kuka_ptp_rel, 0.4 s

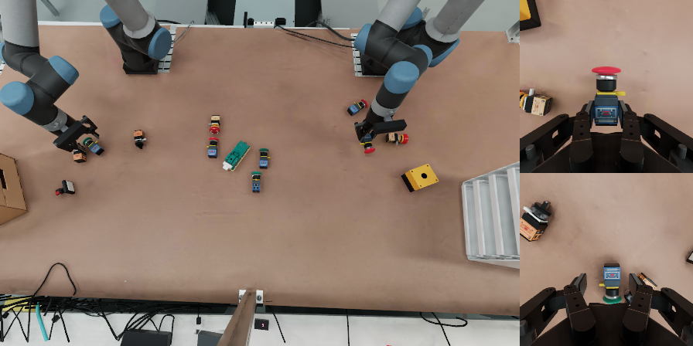R joints -209 -82 127 -135 -90 -81, 445 -623 92, -1 0 -100, 79 -61 -1, 58. L joints -219 -90 137 -143 -83 -48, 407 408 88, 14 3 -99, 16 -99 -1, 32. Camera 835 35 937, -31 -2 -95, -2 100 -2

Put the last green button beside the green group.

R: PTP_REL {A1 0.12, A2 0.00, A3 0.01, A4 0.00, A5 0.03, A6 0.50}
R: GRIP(58.4)
L: GRIP(0.8)
